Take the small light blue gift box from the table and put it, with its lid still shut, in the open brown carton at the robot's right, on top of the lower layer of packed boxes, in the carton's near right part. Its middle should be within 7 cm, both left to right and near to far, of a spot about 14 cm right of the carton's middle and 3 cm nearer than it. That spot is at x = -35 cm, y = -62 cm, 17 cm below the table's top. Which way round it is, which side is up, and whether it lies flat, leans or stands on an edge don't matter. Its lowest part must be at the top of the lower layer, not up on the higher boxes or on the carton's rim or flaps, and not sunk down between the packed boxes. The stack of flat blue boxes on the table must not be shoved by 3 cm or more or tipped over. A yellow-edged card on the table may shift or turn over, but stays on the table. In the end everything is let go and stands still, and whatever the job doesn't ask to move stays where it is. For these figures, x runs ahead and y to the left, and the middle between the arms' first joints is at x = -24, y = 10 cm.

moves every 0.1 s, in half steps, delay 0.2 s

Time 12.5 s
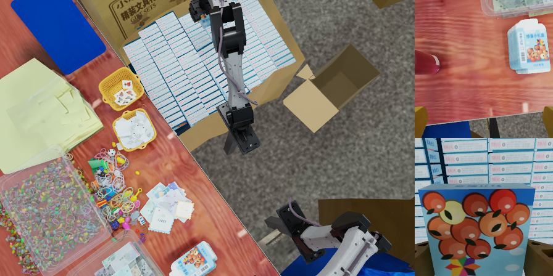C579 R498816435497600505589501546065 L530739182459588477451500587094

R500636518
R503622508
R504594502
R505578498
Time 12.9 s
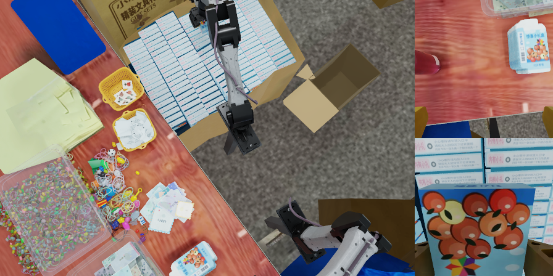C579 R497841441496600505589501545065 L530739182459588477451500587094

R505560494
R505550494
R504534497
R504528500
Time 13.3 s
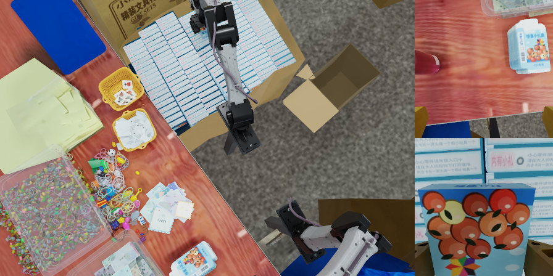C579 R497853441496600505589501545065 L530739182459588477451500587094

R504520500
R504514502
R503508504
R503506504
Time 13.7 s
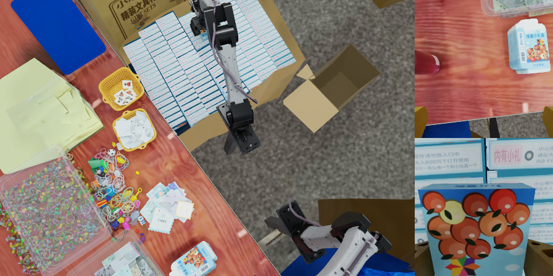C579 R497856440497600504589501545065 L530739182459588477451500587094

R503506504
R503506499
R503506499
R502504496
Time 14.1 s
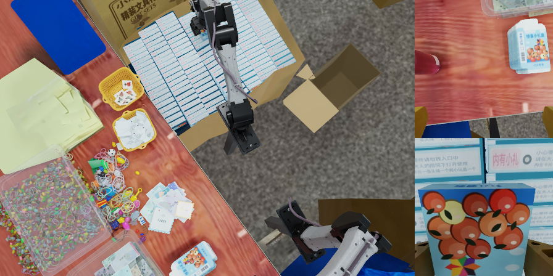C579 R497856441496600505589501545065 L530739182459588477451500587094

hold
hold
R501500498498500499524
R501500498498500499524
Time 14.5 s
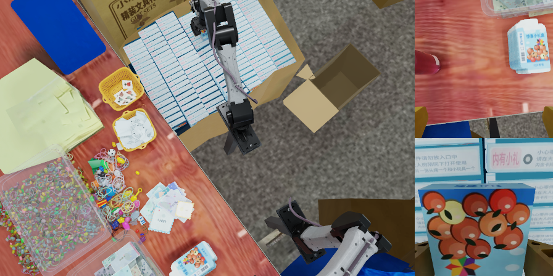C579 R498857441496600505589501546065 L530739182459588477451500587094

R501500498500500500513
hold
hold
hold
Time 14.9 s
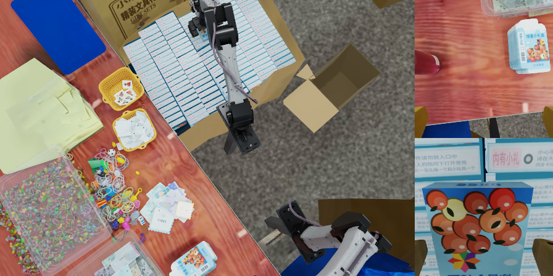C579 R498857441497600505589501546088 L530739182459588477451500587094

R501484498
R501468498
R503434495
R503398495
R507360495
R507334499512500504500
R510344498512500504500
R510368489510500503500
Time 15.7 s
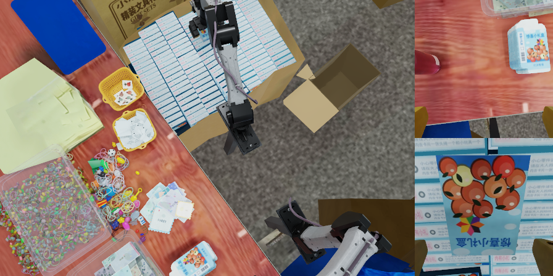C579 R499848437498600500589502546088 L530739182459588477451500587094

R510404485505498503500
R508426479
R505438487
R503442490
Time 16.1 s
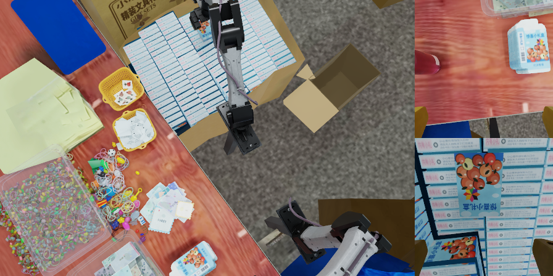C579 R501831436497600503589501546088 L530739182459588477451500587094

R500448496506500501500
R499454497506500501500
R499460497506500501500
R499462497506500501500
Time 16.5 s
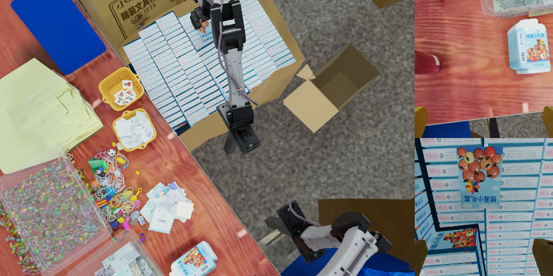C579 R502828434497600502589502546088 L530739182459588477451500587094

R499462497506500501500
R500460500506500501500
R498464504506500501500
R498476504
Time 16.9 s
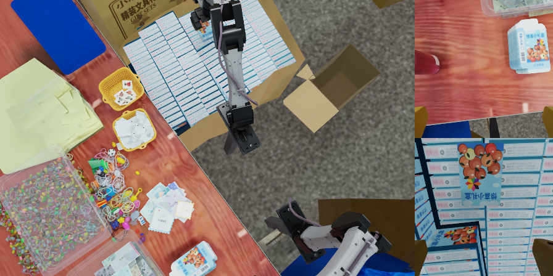C579 R502827433497600502589502546088 L530739182459588477451500587094

R501494498
R500504496
R499506497
R499504497
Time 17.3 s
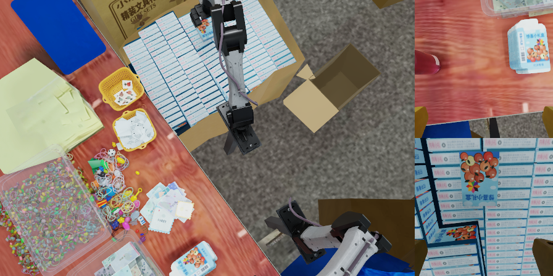C579 R502822434496600505589501546088 L530739182459588477451500587094

hold
hold
hold
hold
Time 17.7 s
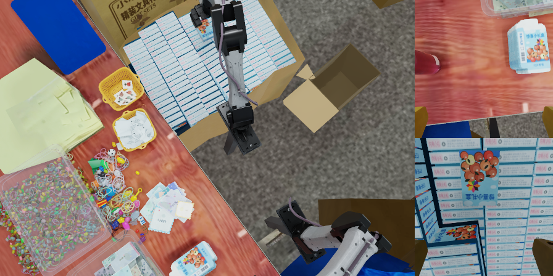C579 R502823434496600505589501546088 L530739182459588477451500587094

hold
hold
hold
hold
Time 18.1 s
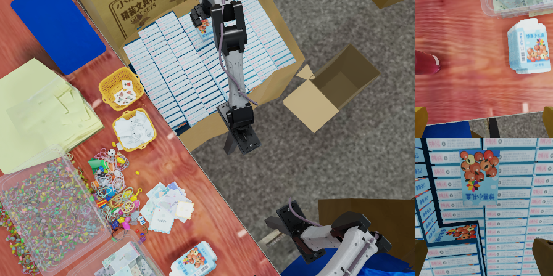C579 R502823434496600505589501546088 L530739182459588477451500587094

hold
hold
hold
hold
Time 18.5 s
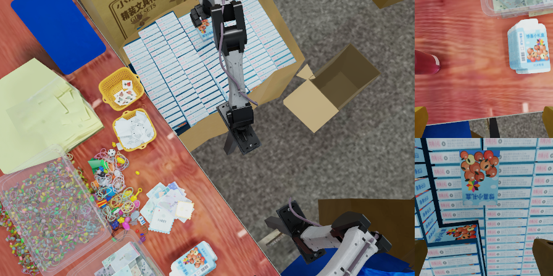C579 R502823434496600505589501546088 L530739182459588477451500587094

done
